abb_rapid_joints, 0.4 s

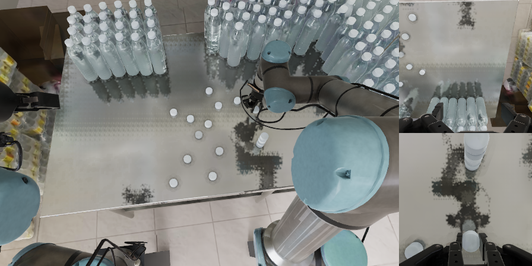R joints 83 -75 117 -132 -90 -7, 513 -231 46, 0 0 -100, 0 100 0, 28. L joints 73 -126 112 -102 -82 -15, 373 363 413, 47 0 -88, 1 100 0, 87. Camera 55 27 866, 42 -3 -91, -11 -99 -2
T_ROB_R: MoveAbsJ [83.4,-75.1,116.8,-131.9,-90.2,-6.6], vmax, fine, tool0;
T_ROB_R: g_MoveTo 27.9;
T_ROB_L: MoveAbsJ [72.6,-125.7,111.5,-102.5,-82.4,-14.9], vmax, fine, tool0;
T_ROB_L: g_MoveTo 87.1;

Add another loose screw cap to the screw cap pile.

T_ROB_R: MoveAbsJ [81.6,-100.3,129.7,-119.4,-90.2,-8.4], vmax, fine, tool0;
T_ROB_R: g_MoveTo 15.1;
